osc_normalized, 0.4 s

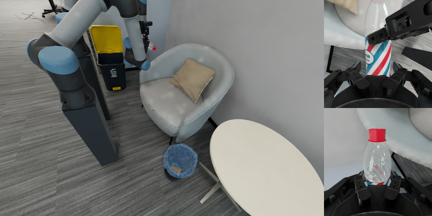R 525 287 780, 65 68 -34, -33 -16 -93, 62. L 505 351 791, 1 0 -100, -91 -42 0, 85. Camera 161 -823 1242, 33 59 -74, 92 -38 11

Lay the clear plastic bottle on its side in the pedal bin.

[0.000, 0.000, 0.000, 0.000, 0.000, 0.000, 0.46, 0.000, 0.000, -0.005, 0.004, -0.002, -0.001, -0.69]
